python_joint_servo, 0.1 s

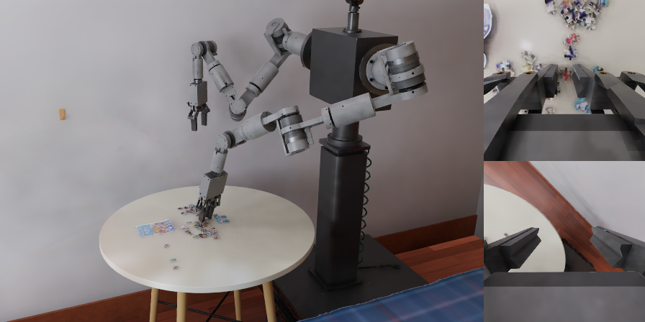R joints 141 -94 -38 -112 -52 138 -16, 395 -487 250, 0 -1 -100, -70 -71 1, 74. L joints 18 107 20 -28 -99 42 1, 492 -77 17, 13 -28 -95, -90 -43 0, 23. Camera 980 1678 908, -32 -88 -34, -94 34 0
right.servo_j([2.456, -1.632, -0.671, -1.963, -0.904, 2.413, -0.280])
right.gripper.move(0.074)
left.servo_j([0.309, 1.863, 0.348, -0.497, -1.727, 0.741, 0.021])
left.gripper.move(0.023)

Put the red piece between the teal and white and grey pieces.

left.servo_j([0.304, 1.844, 0.354, -0.547, -1.708, 0.725, -0.014])
left.gripper.move(0.017)
